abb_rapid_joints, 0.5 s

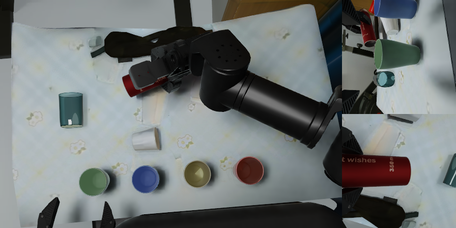R joints -32 -17 65 -80 32 31 60, 415 23 83, 8 26 -96, 94 30 16, 60. L joints -16 61 -122 -106 -159 44 -83, 120 227 149, 86 -15 -49, 18 98 1, 108. Camera 159 19 1009, 15 -1 -99, -9 -100 0
T_ROB_R: MoveAbsJ [-32.0,-17.3,64.6,-79.8,31.6,31.3,60.3], vmax, fine, tool0;
T_ROB_R: g_MoveTo 59.8;
T_ROB_L: MoveAbsJ [-16.0,61.0,-121.6,-106.3,-158.9,44.1,-83.1], vmax, fine, tool0;
T_ROB_L: g_MoveTo 107.8;

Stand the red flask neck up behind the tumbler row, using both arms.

T_ROB_R: MoveAbsJ [-33.0,-18.2,65.8,-81.6,31.8,31.6,61.3], vmax, fine, tool0;
T_ROB_R: g_MoveTo 18.9;
T_ROB_L: MoveAbsJ [-16.5,61.9,-121.7,-107.8,-159.2,43.7,-83.3], vmax, fine, tool0;
T_ROB_L: g_MoveTo 107.6;
